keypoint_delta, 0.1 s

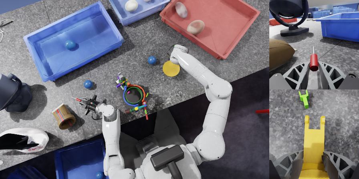R 295 1190 518, 15 95 28, 92 -3 -40, 34. L -375 1199 221, -88 29 37, 41 9 91, 14. Camera 1257, 0 97 24, 100 0 0

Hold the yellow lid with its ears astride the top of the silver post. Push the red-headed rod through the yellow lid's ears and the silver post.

R495487496527498490466499521 L507496494501491505509493531
